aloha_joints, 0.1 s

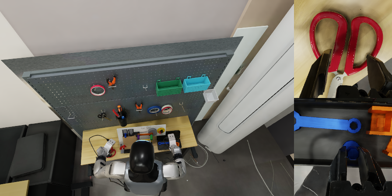R joints -15 -23 11 19 24 49 5, 262 -202 27, 41 7 -91, 15 -99 -1, 14. L joints -7 48 -13 24 8 26 -47, 187 303 20, 18 -10 -98, -67 -74 -5, 48. Camera -149 -17 1328, 57 2 -82, 4 -100 0
[-0.114, 0.832, -0.222, 0.424, 0.139, 0.457, -0.818, 0.57, -0.268, -0.405, 0.186, 0.330, 0.423, 0.852, 0.084, 0.17]

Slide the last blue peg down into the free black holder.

[-0.121, 0.839, -0.212, 0.423, 0.141, 0.461, -0.808, 0.58, -0.218, -0.433, 0.141, 0.108, 0.471, 1.009, 0.027, 0.00]
